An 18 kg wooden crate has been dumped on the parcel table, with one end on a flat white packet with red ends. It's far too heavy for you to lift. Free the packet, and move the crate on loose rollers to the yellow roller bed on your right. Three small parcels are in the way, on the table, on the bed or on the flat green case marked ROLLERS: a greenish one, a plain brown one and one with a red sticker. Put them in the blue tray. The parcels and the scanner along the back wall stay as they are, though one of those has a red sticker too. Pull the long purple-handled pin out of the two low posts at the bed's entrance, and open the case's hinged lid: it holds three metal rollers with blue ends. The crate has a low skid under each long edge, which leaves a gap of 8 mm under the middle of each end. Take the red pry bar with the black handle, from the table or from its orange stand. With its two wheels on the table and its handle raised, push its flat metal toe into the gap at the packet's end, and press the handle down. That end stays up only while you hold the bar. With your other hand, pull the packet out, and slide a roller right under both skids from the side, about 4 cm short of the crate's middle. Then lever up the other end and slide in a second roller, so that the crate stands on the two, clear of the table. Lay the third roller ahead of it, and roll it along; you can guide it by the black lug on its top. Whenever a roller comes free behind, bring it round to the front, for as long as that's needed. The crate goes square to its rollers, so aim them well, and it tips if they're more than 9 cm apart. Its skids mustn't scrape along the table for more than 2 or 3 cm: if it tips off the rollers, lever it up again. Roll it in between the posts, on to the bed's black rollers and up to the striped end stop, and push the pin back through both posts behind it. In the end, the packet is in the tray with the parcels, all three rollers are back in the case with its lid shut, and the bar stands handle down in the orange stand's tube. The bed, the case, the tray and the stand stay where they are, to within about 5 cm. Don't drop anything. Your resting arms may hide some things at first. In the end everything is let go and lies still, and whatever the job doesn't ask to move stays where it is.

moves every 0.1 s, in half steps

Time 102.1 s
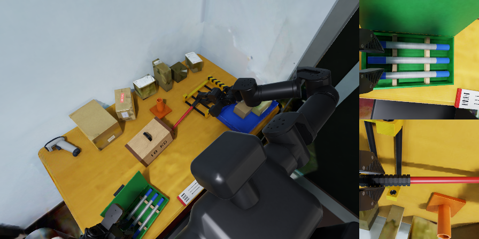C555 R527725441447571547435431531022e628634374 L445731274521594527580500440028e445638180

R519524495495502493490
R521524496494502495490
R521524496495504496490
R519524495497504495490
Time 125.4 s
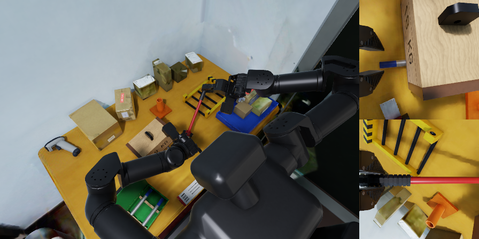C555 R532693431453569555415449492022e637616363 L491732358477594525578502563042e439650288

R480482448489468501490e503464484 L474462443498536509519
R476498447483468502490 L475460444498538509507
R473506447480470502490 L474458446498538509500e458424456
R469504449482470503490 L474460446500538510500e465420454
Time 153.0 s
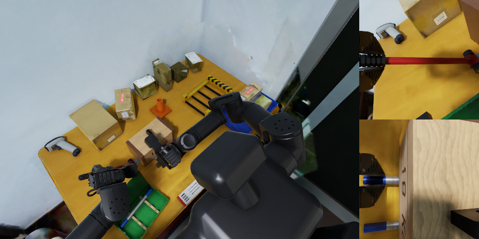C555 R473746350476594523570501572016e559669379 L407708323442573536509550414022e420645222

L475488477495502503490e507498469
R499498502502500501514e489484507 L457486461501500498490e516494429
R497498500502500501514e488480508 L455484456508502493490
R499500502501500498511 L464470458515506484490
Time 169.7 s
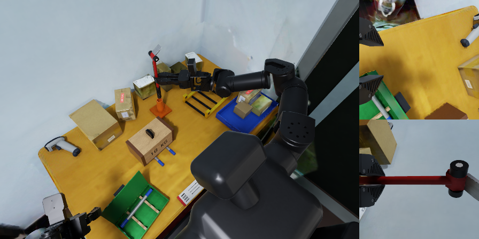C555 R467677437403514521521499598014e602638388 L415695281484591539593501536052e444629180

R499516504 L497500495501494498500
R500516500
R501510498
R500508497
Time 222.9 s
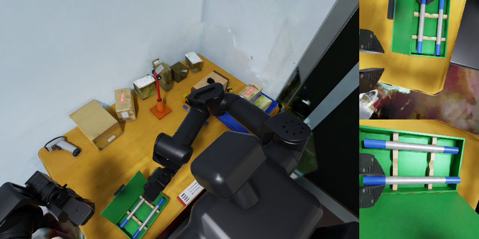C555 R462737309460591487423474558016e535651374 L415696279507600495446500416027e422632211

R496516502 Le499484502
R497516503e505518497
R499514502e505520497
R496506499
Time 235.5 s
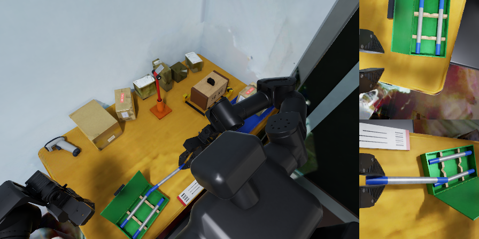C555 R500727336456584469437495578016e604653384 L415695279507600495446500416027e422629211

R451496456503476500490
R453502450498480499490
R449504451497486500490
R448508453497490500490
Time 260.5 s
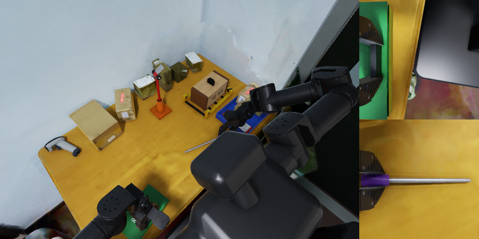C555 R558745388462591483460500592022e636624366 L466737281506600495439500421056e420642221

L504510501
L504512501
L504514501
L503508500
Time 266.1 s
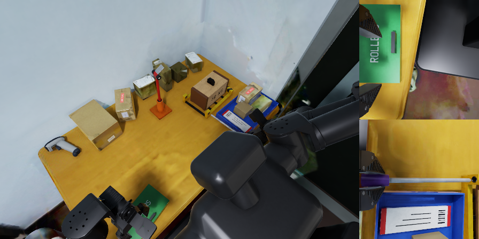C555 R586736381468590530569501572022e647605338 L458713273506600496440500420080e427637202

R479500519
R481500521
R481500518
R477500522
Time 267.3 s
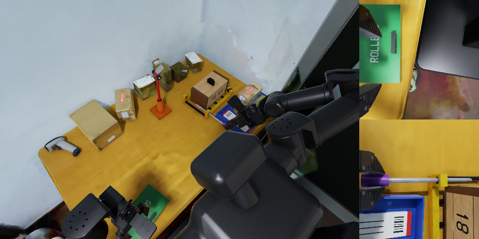C555 R564737402468590530569501572022e642619357 L458713273506600496440500420080e427637202

R459498541
R474498526
R479498519
R478498521
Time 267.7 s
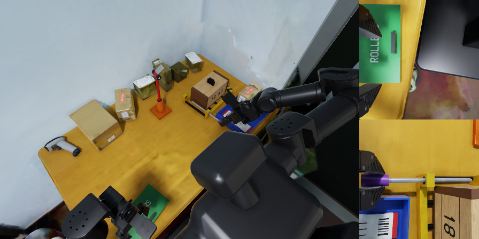C555 R558736407468590530569501572022e639623362 L458713273506600496440500420080e427637202

R478498521
R483498517
R488498511
R490498510
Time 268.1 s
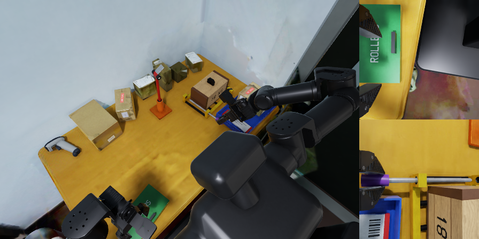C555 R556736410468590530569501572022e638625364 L458713273506600496440500420080e427637202

R488500511
R487500513
R488498511
R492498509
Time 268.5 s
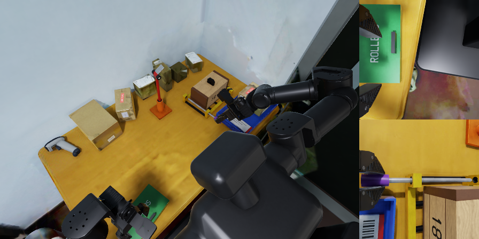C555 R554736412468590530569501572022e637626366 L458713273506600496440500420080e427637202

R496498505
hold
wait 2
R496500505
R492500507
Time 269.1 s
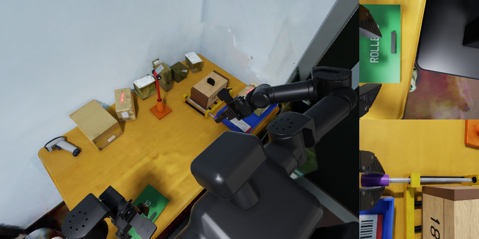C555 R553736412468590530569501572022e636627366 L458713273506600496440500420080e427637202

R490500510
R488500511
R488498511
R491498508
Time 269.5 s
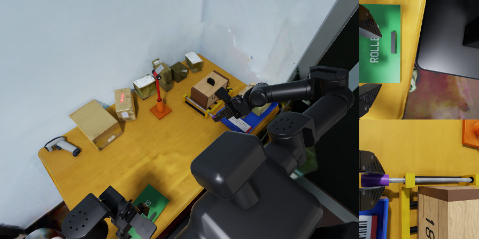C555 R551736414468590530569501572022e635628368 L458713273506600496440500420080e427637202

R492500507
R492500507
R492500507
R494500508
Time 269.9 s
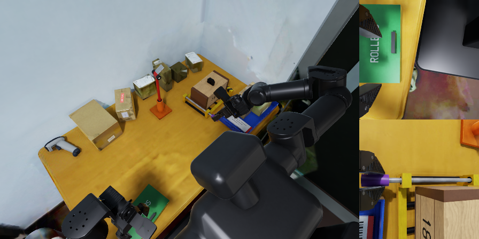C555 R550736415468590530569501572022e634629369 L458713273506600496440500420080e427637202

R492500509
R490498510
R487498513
R486498514
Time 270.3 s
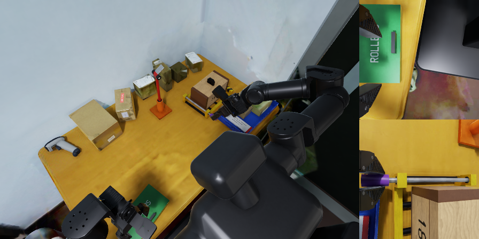C555 R548736417468590530569501572022e633630370 L458713273506600496440500420080e427637202

R487498513
R492500507
R492500507
R491500508
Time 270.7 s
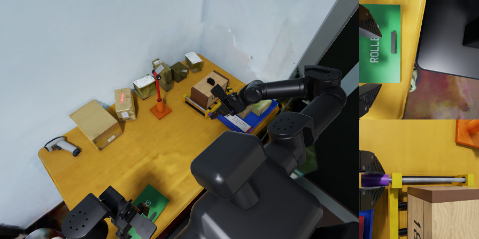C555 R546736419468590530569501572022e632631371 L458713273506600496440500420080e427637202

R492500507
R497500503
hold
hold
R500500500502500501529
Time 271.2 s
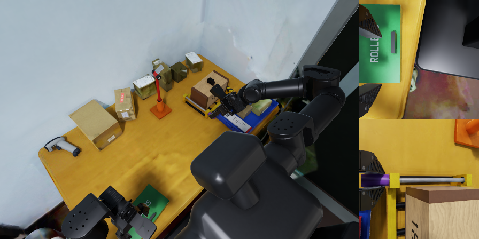C555 R545736419468590530569501572023e631631372 L458713273506600496440500420080e427637202

R500500500502500501529
R503502497498498499524
R505506494498498499510
R503502500
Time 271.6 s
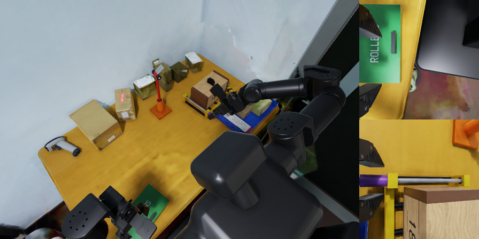C555 R545736420467589531569501573049e631631371 L458713273506600496440500420080e427637202

R504504498
R505506497
R505504497
R509496492
R513486490
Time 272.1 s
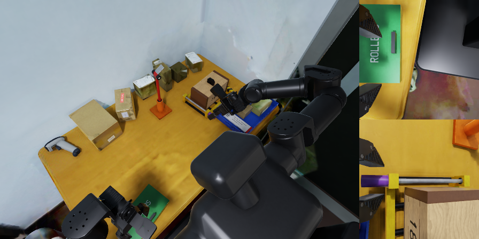C555 R546735419467589530569501573049e632630370 L458713273506600496440500420080e427637202

R517462485
R521446481
R525428479
R527416476
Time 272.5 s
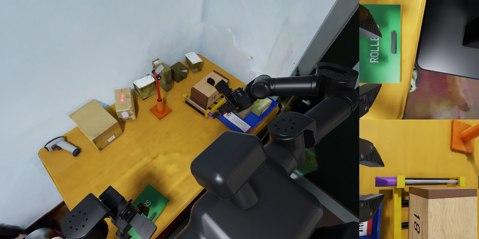C555 R550723414467590529569501573049e637625365 L458713273506600496440500420080e427637202

R521426484
R514444488
R509474492
R504492498
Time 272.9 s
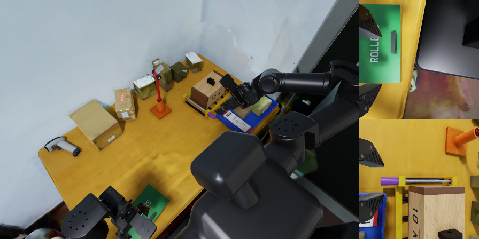C555 R552713412467589530569501573049e641620359 L458713273506600496440500420080e427637202

hold
hold
hold
hold
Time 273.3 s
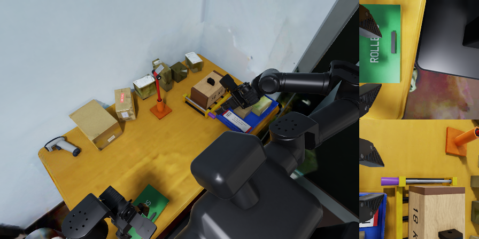C555 R552713412467589530569501573049e641620359 L458713273506600496440500420080e427637202

hold
hold
hold
hold
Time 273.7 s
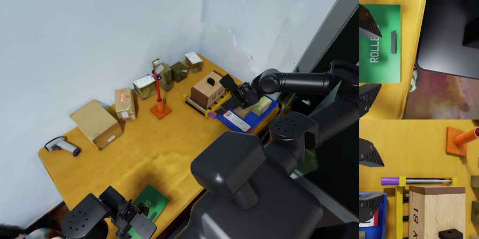C555 R552713412467589530569501573049e641620359 L458713273506600496440500420080e427637202

hold
hold
hold
hold
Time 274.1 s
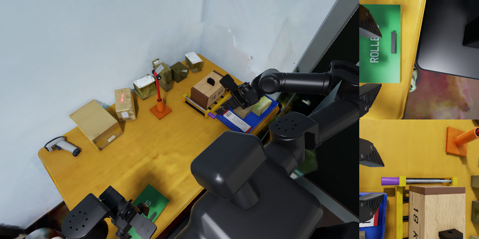C555 R552713412467589530569501573049e641620359 L458713273506600496440500420080e427637202

done
